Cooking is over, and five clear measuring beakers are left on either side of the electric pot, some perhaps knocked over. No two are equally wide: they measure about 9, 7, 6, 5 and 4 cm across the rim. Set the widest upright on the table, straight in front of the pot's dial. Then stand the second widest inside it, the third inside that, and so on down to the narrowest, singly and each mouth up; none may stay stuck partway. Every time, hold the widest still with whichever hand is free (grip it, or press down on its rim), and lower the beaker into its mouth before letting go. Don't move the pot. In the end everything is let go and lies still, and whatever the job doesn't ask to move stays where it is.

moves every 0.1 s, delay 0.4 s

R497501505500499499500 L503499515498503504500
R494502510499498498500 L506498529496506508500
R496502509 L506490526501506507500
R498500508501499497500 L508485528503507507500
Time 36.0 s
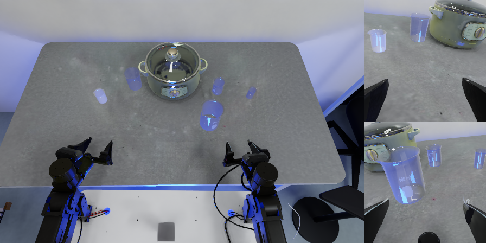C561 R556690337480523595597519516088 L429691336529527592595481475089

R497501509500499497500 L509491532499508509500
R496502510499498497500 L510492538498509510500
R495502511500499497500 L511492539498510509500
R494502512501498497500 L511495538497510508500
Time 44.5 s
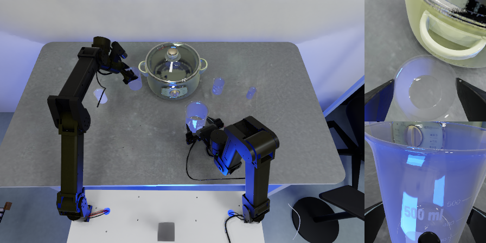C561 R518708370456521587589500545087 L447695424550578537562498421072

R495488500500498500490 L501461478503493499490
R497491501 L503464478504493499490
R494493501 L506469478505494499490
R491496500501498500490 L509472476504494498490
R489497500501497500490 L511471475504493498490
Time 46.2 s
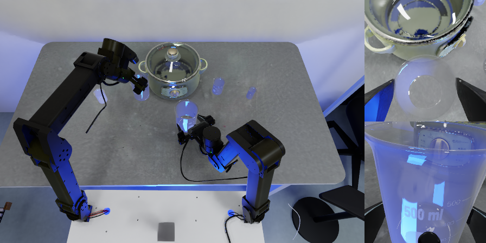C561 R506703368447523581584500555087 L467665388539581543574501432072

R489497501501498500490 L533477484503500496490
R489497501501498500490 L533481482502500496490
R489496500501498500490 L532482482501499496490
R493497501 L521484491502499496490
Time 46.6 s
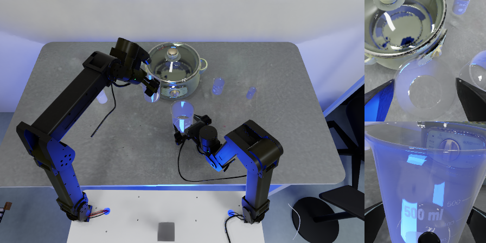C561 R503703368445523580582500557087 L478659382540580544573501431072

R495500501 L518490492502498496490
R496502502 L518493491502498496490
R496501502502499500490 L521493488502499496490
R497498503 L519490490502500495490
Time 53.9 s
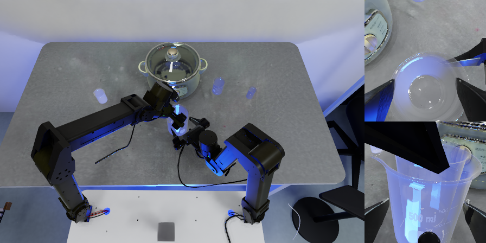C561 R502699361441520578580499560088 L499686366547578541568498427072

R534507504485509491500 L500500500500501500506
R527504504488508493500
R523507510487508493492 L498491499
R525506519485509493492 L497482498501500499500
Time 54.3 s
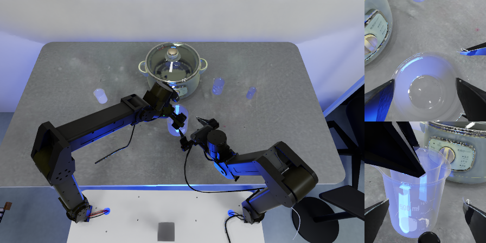C561 R511697358447531579583499556088 L499686366547578541568498427075

R521502518489508495495 L497482498
R518504518488507495500 L494487496504499496510
R517503524487508495500 L490494493505498495510
R518500528488508496500 L489494493506498494506
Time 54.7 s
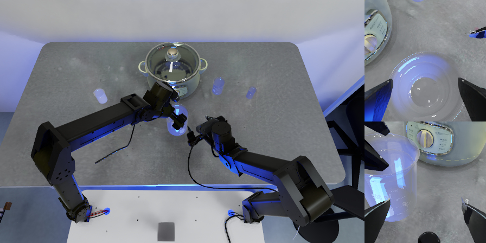C561 R522695365460546579589499545081 L499683365547578542568498426078

R518502527487508496500 L488497493508498492500
R518502529486508496500 L485502490509497491500
R517500530486507496500 L484504489510497490500
R517500529485507496500 L488506491510497490500
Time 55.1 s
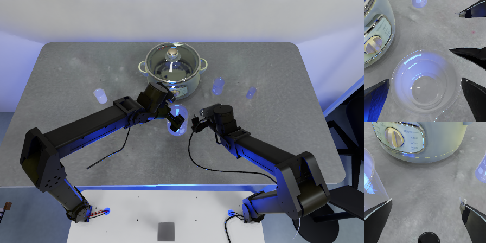C561 R528694375471558576593499537081 L495681362551573547568499427087

R517501529485507496500 L491509493510497489500
R517501528485506496500 L492512494510498490500
R519501527484506496500 L497511498511498489500
R519501527483506497500 L502510502512498488500
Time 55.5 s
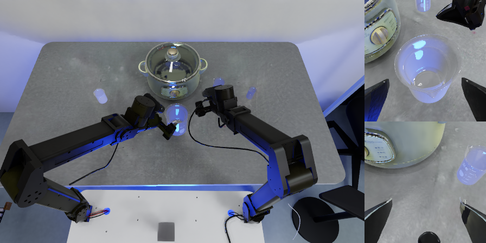C561 R533693387479569569596499529081 L489685358555563554570500429087

R518502523484506497500 L504509503511498488500
R517505520484505497500 L506509505510499488500
R515506517485504498500 L507507506510499488500
R514507513486504498500 L506506506509499490500
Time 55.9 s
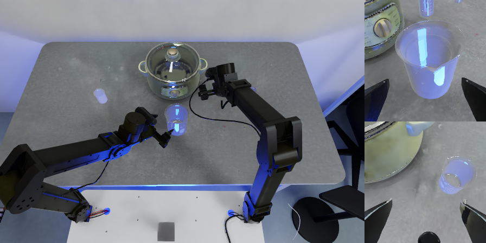C561 R540691402488581558598499521081 L487693356560548564572501431087

R511507507488503499500 L505501505507500492500
R507509503491502499500 L505502505506500493500
R505510501493502499500 L505505504504500495500
R504510500494502499500 L504507503503500496500
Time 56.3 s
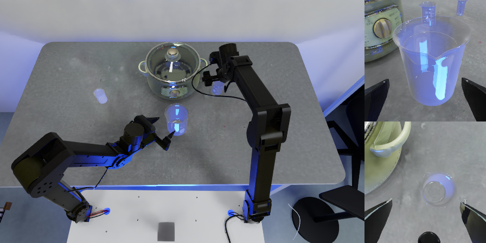C561 R545690411492588547599500517081 L489698358564536568573500432087

R504508500495502500500 L503504503503500496500
R505508500496501500500 L503503503502500496500
R504508500496501500500 L503503503502500497500
R503508500496501499500 L503504503502500497500
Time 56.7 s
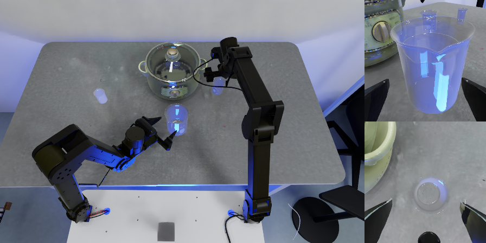C561 R546692413494591542599500515081 L490701360565529570573500432087

R502507499496501499500 L503504502502500497500
R503506498496501499500
R503505497497501500500 L501498500
R503505496 L500498500
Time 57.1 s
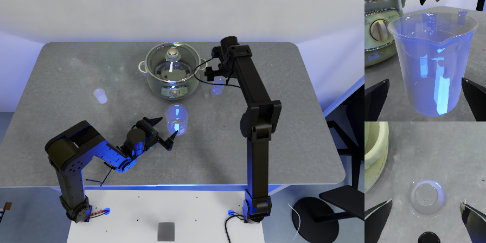C561 R547694415494592540599500514081 L492704361566525571573499432087

R502505496
R501503497
R501502498
R501502498
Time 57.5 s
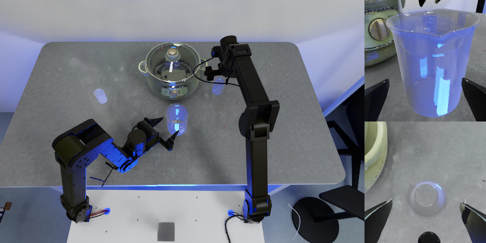C561 R547694415494592538599500514081 L492704361566523571573499432087

R501501499
hold
hold
hold
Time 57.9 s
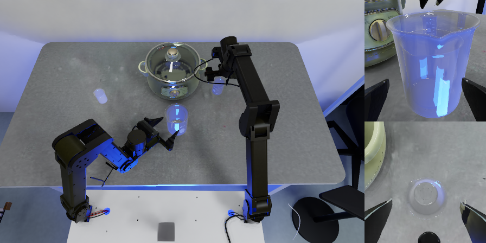C561 R548695414495593538599500514081 L492704361566523571573499432087

hold
hold
hold
R499507502 L504502499
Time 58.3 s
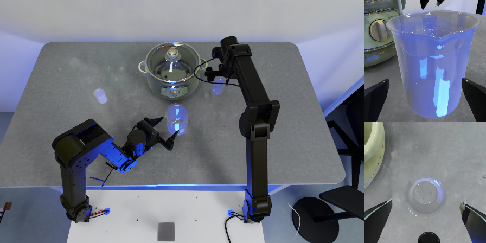C561 R548695414495593537599500513081 L492704361566523571573499432087

R499513504 L508504499500501501500
R499515505 L509505500
R499509504 L505504501
R499506503 L503505502
R500507503 L504506503
R500509503 L505507503499501501500
R500509503 L505506503
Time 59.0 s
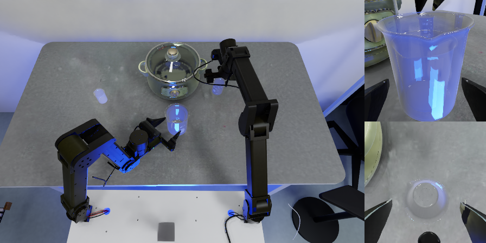C561 R548699415495593537599500513081 L495704361567522570572499431087

R499509502 L505506504
R499508502 L505507503
R499505502500500500468 L503505502500500501489
R499503501500500500468 L501504500500500500489
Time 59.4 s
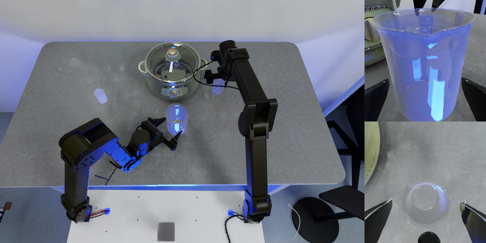C561 R548702416495593537599500513081 L496706362567523570572499431087

R499501501500500500480 L500502500500500500492
R500500500501500499490 L500502500500500501492
R500500500501500499490 L500502500500500501492
R500500500500499499490 L500502500
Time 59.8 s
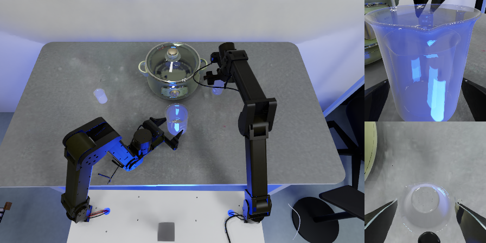C561 R547703416495593537599501513059 L497707363567523570572499431085

L500502500
L501502500
L500502500
L500502499
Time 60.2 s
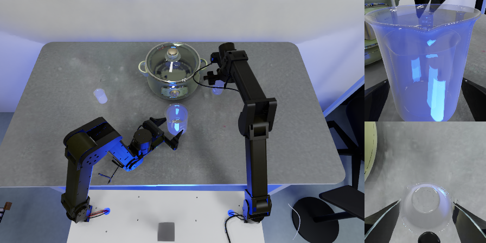C561 R547703416495593537599501513059 L497707363567522570572499431085

hold
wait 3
R496485496
R492469492500499500490
R479458482501495501490
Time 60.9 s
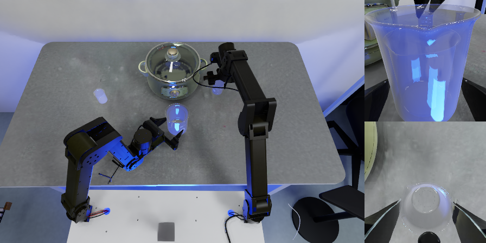C561 R547703416495593536599500514059 L497707363567522570572499431085

R470457472501493501490
R468465471501493501490
R472476473500493501490
R477482475499494501490
R484487484500496501490
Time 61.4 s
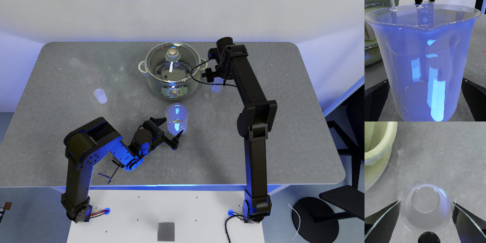C561 R541690410494593537598499519059 L497707363567522570572499431085

R482485484500496501490
R480483480500495501490
R475480475500493501490
R482484482500495501490
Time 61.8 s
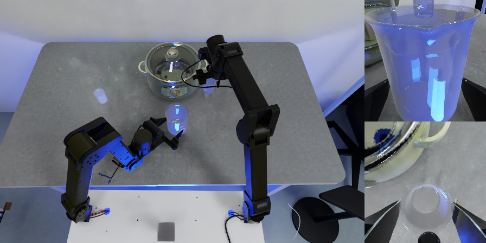C561 R532683401490593536596499527059 L497707363567522570572499431085

R483486483500495501490
R481484479500495501490
R475478475501493502490
R482484482500495501490
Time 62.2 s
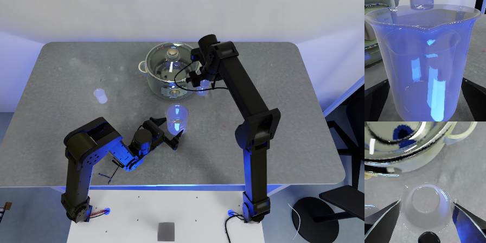C561 R524677393488593535594499535059 L497707363567522570572499431085

R483488482500495501490
R479488478500494501490
R473484473500492502490
R482488481500495501490
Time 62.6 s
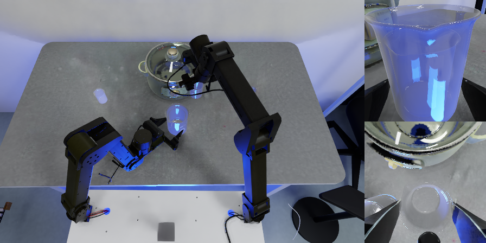C561 R517671386485593535591499542059 L497707363567522570572499431085

R483492481500495501490
R478493477500493502490
R473493473500491502490
R482495484500495502490
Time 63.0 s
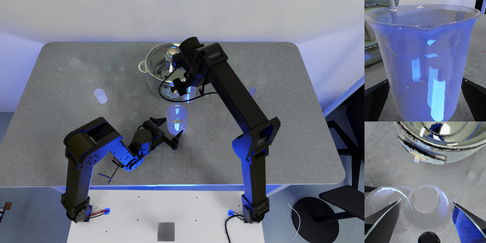C561 R509667378482593533587499550059 L497707363567522570572499431085

R487503488500496502490
R489509488500497502490
R489506491501497502490
R492506498502499503490
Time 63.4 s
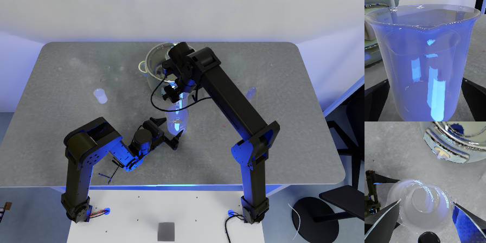C561 R501666370479593531582500558059 L497707363567522570572499431085

R497508501
R498509501
R497507501
R497504502
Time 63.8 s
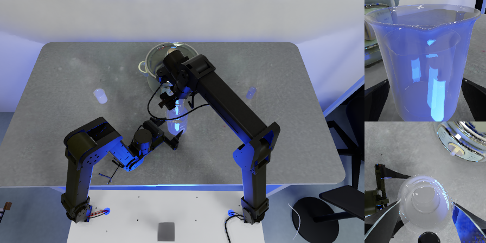C561 R499670366478593530580500560059 L497707363567522570572499431085

R498504502
R498504501
R498504501
R498502501
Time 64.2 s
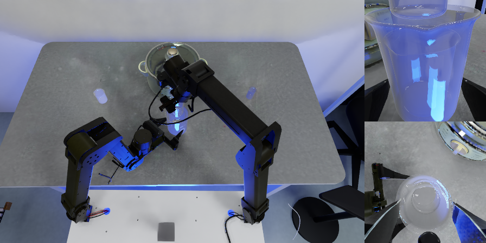C561 R499674366478593530580500560059 L497707363567522570572499431085

R498499501
R498497501
R498497501
R498497501
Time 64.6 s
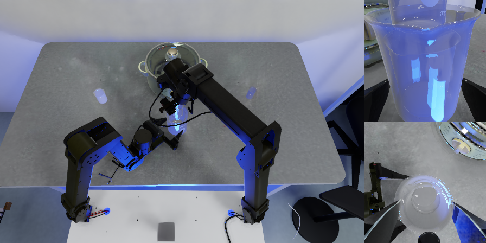C561 R499677366478593530580500560059 L497707363567522570572499431085

R499498500
hold
hold
hold
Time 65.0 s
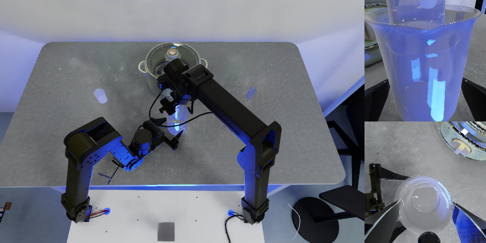C561 R498676367477592531580500560059 L497707363567522570572499431085

hold
hold
R500513500497500498490
R500524500495500496490
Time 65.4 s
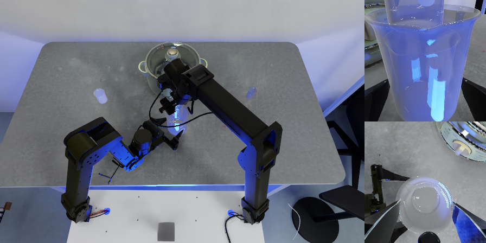C561 R498676367476592531580501560059 L497707363567522570572499431085

R501527500495500496490
R501523500496500497490
R500517502497500498490
R499516502497500497490
R499514500497500497490
R500510500
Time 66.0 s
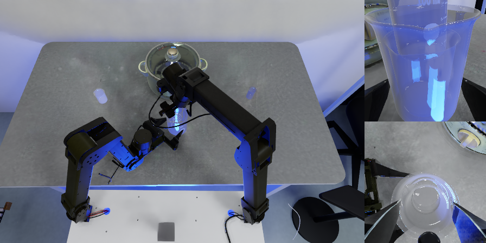C561 R499685366480595525580501560059 L497707363567522570572499431085

R500507500499500498490
R500508501
R500510500498500498490
R500510500
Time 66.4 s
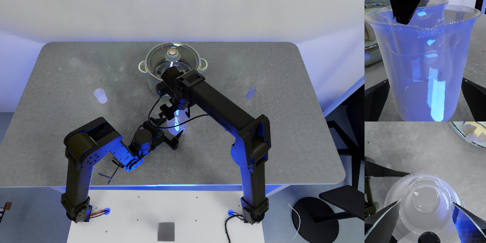C561 R498689367482596522580501560059 L497707363567522570572499431085

R500507500
R500503500
R501502500
R501502500
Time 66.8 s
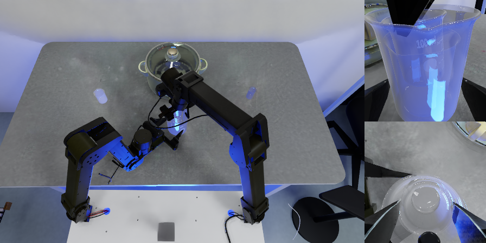C561 R498692367483596521580501560059 L497707363567522570572499431085

R501502500
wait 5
R500500500499499499514
R500500500499500499505
hold
hold
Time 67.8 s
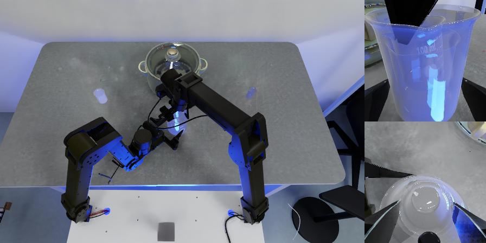C561 R498693367484597520580501560060 L497707363567522571572499431085

hold
hold
R500490502
R500480501
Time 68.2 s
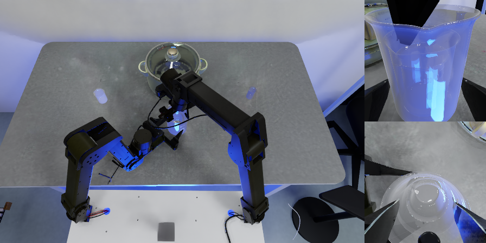C561 R498693366484597519580501560063 L497707363567522571573499431085

R501475500502500501525
R503478495502499501525
R503483491502499503514 L500500500499500499514
R503484491504499504500 L500499500
R503489490507499507500 L492492492
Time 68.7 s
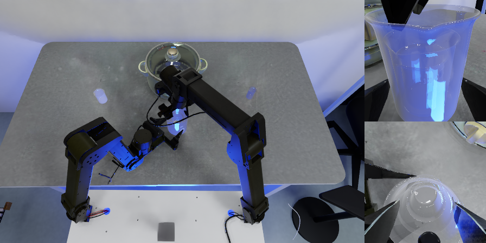C561 R498687368484596522580500560079 L497706363567522571573500431085

R503493489509499508500 L487476486502500497500
R503494489510499509500 L481472490500498498500
R502494490511498510500 L477475497498497501500
R502496490511498509500 L470483505494494504500
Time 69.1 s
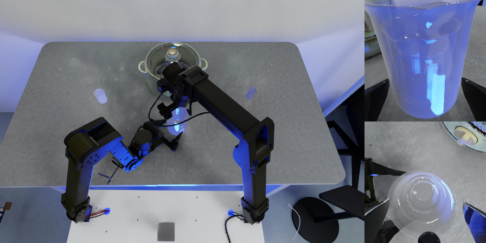C561 R500683366481594528581499559087 L495709361566527570573500431087

R502497490510498509500 L465489509491491506500
R501498492508498507500 L472493508492492505500
R502501491508499507500 L471495510491492505500
R503505489509499508500 L468493514490490505500
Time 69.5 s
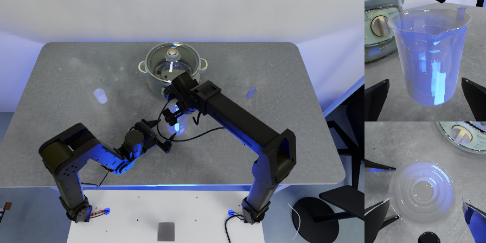C561 R503682362472587540581499559087 L486701358563531571575500434087

R503503490507498507500 L473490514492491504500
R501503493508498507500 L473491514492491504481
R502505492509498508500 L469492517491489504481
R502505492507498507500 L474490517493490503489
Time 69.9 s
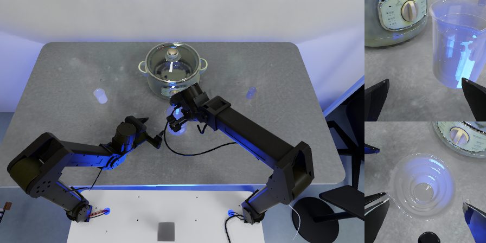C561 R505684358465580548581499559087 L474701361551547572582500442087

R500504494508499507500 L474490518493490503500
R500506494509498508500 L471489521492489503500
R500506495508498507500 L474488520493490502500
R498504498508498507500 L474489520492490501500
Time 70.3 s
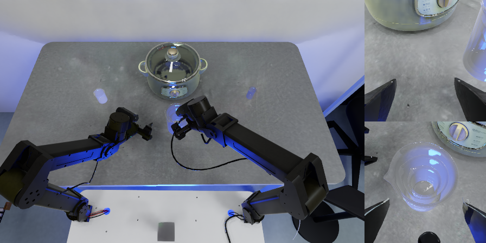C561 R508687356460573556581499559087 L463701365538560570588500452069

R496503499509498508500 L471490522491489502500
R496503499508498507500 L473489522493490502500
R495501500509498508500 L474490522492490501500
R495501501509498508500 L472490524491490501500
